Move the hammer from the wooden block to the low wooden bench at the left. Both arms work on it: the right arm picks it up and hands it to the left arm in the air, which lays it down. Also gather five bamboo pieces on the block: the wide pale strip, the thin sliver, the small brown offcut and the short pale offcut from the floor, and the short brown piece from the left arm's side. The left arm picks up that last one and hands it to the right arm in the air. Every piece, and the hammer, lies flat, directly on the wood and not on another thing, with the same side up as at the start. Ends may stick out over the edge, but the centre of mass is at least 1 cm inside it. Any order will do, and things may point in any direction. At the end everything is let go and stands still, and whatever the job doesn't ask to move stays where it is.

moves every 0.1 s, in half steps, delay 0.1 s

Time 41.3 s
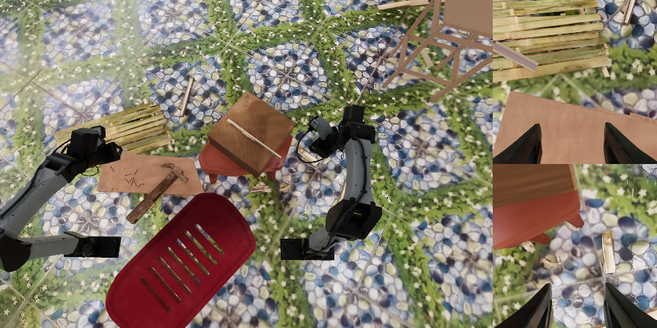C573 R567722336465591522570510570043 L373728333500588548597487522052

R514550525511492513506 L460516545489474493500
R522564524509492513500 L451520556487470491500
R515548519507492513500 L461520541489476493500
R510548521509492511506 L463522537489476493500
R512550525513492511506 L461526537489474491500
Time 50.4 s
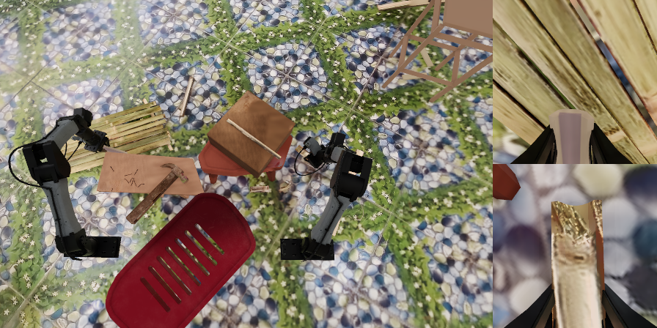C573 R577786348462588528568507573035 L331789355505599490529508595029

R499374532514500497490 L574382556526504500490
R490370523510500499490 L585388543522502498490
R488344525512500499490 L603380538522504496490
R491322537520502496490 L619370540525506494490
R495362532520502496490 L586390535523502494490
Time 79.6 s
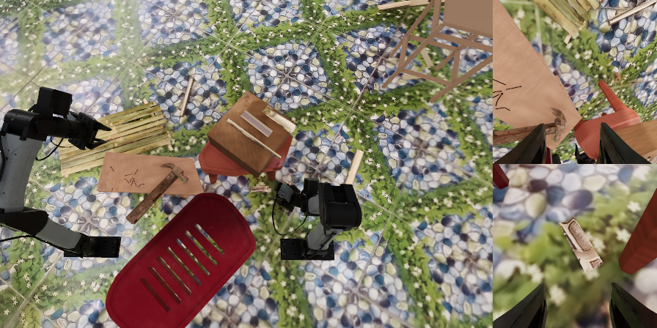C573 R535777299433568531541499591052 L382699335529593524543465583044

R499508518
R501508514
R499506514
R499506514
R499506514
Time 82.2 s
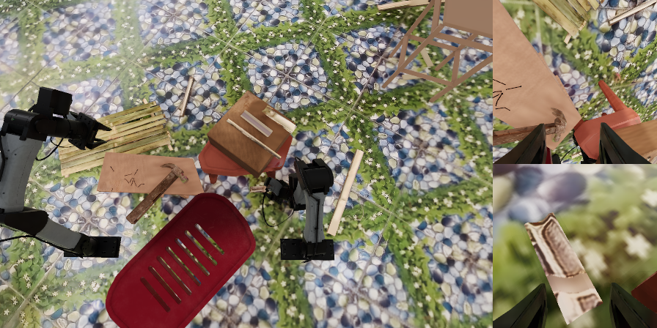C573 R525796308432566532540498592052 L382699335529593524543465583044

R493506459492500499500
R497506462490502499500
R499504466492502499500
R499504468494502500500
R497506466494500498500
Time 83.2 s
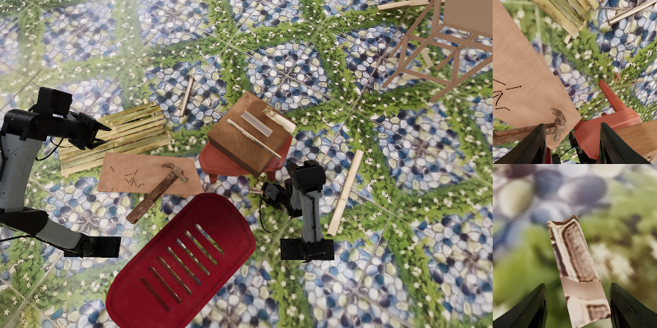C573 R523796302432567531540499591052 L382699335529593524543465583044

R505504482
R503502486
R503502490
R502500496
hold
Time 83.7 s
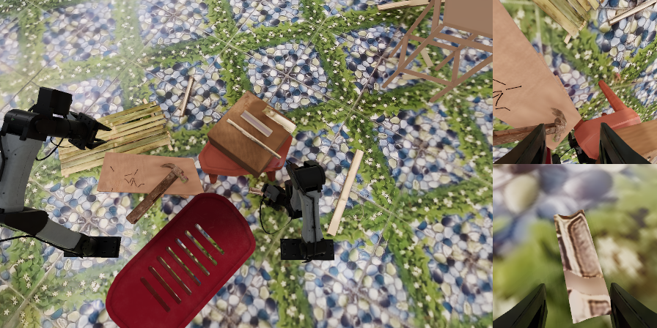C573 R523797300433568530540500591052 L382699335529593524543465583044

hold
R498500504500490500500
R495498510500484500500
R492492525506480500500
R488494525508474499500
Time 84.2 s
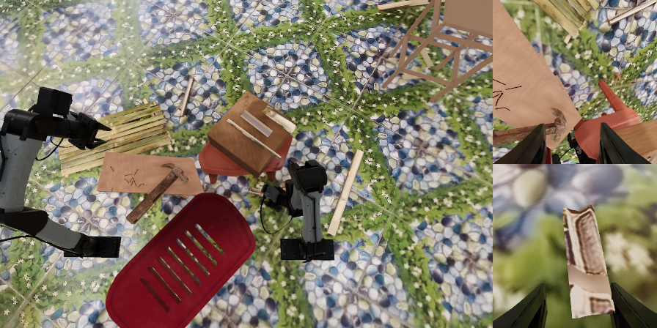C573 R523797298431569522535505594052 L382699335529593524543465583044

R486496527510470497500
R490496527512476497500
R496498526512486495500
R500498524512494495500
R502496524510498495492
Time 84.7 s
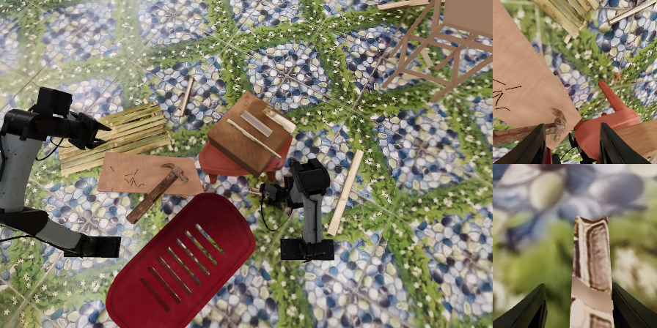C573 R521797299428568513522505597052 L382699335529593524543465583044

R502496524508500497492
R502496522508500497500
R502496520508500497500
R503498518506502496500
R503498516506502496500
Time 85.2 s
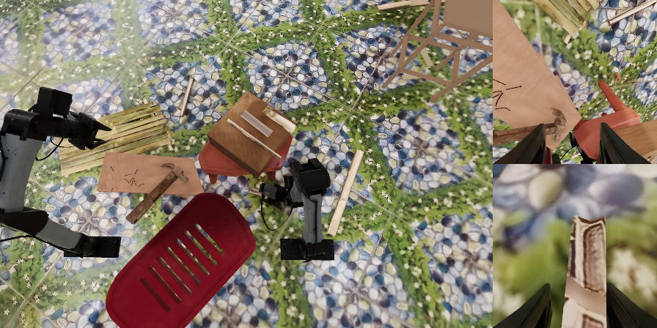C573 R521797300429569513521503598045 L382699335529593524543465583044

R501496512504502498460
R499496508502500500460
R498496502500500502471
R498496500500500502471
R498496500500500502471
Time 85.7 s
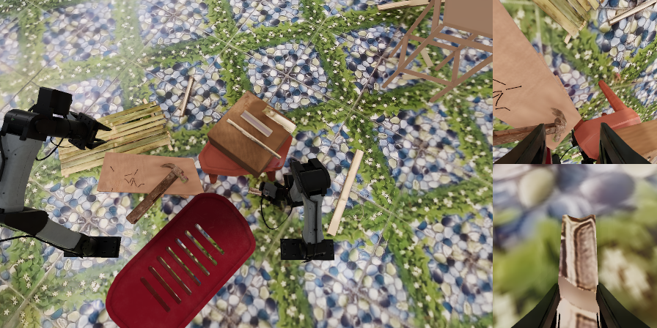C573 R521797302430570515522501598029 L382699335529593524543465583044

hold
R498496500
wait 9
R505474490504500502490
R511450483506500502490
R517422457506496502490
R517410435502492504490
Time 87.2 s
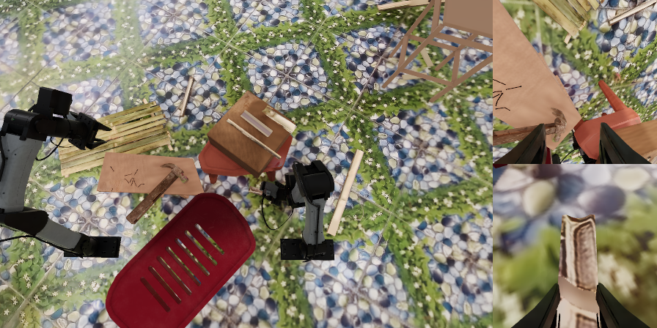C573 R523790300429568517523500597029 L382699335529593524543465583044

R508400420500486506490
R498394418499484510490
R489382437503484514490
R484376451505488516490
R480370470509492515490
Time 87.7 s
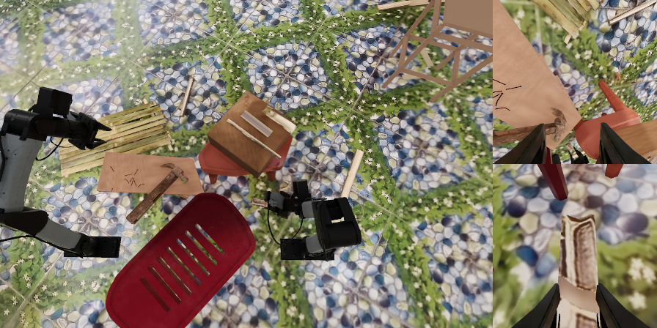C573 R523765283425565508516507598029 L382699335529593524543465583044

R479366480507496515490
R480362494507500511490
R479354508507504511490
R481352509505506508490
R486354505501508508490
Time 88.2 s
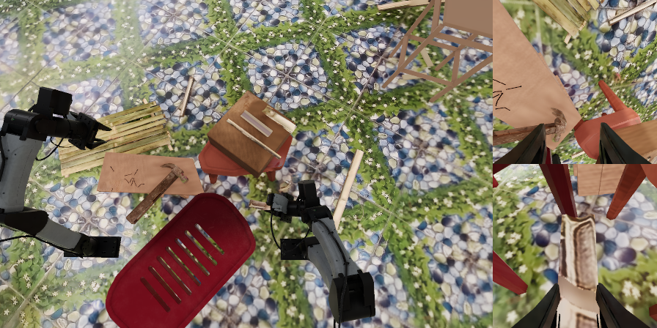C573 R521739279421560510516504599029 L382699335529593524543465583044

R486354505502510506490
R486354505502510506490
R485356515498510504490
R484360525496512500490
R482374555496514498490
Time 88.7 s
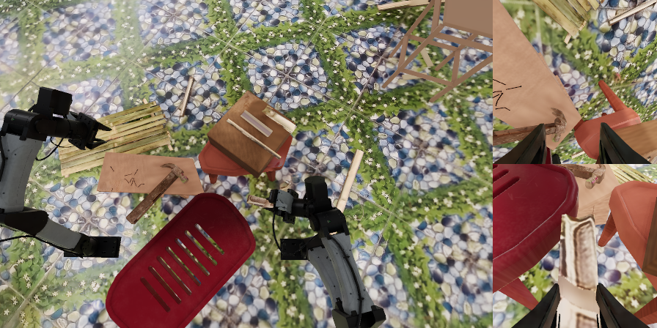C573 R518704279418555516520501598029 L382699335529593524543465583044

R482392579492516493490
R485430593489518491490
R486456595491516489490
R489474591491516489490
R492486570493512489490
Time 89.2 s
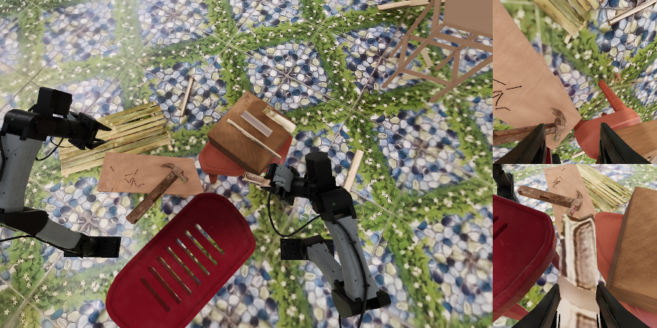C573 R515687296420557520528505596029 L382699335529593524543465583044

R494488572497512490490
R494492582497514490490
R492496598497516490490
R496504580497514490490
R496504582497514490490
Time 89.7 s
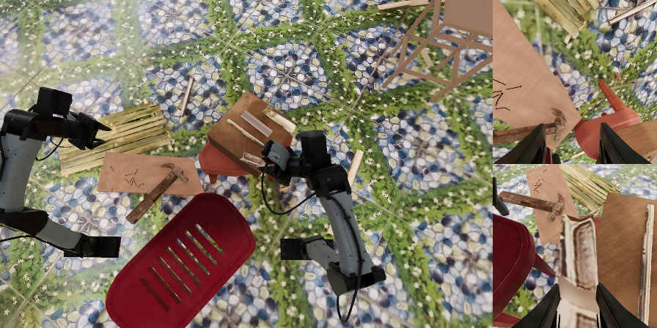C573 R513685309424561523534506594029 L382699335529593524543465583044

R495504590499514490490
R494508604499514490490
R497514584497512492490
R499514586499514492490
R501512594501516492490
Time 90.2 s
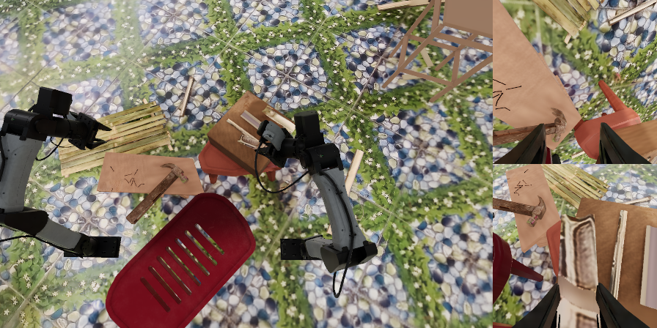C573 R511685323427563526538506592029 L382699335529593524543465583044

R500514606501516490490
R503520589497514492490
R503524587497514492490
R503524593499516492490
R502528602499516492490
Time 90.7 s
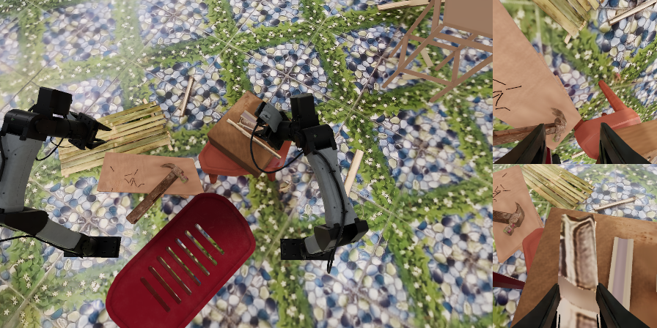C573 R510686337429564530543505590029 L382699335529593524543465583044

R503532585497516492490
R505536587499516492490
R503534593501516492490
R502534600501516492490
R505538587498516494490
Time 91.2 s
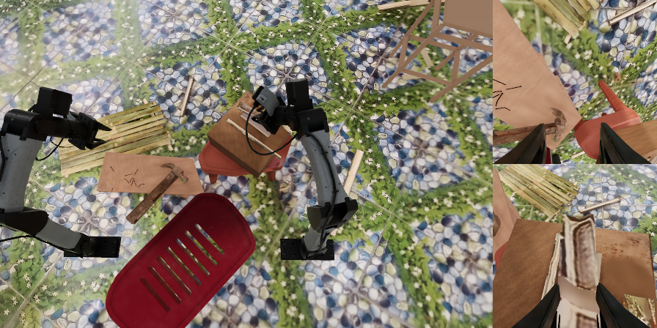C573 R508689354433565535549503587029 L382699335529593524543465583044

R506540575498516494490
R507536567498514494490
R505530565500512494490
R505534559500512494490
R508536551498512494490
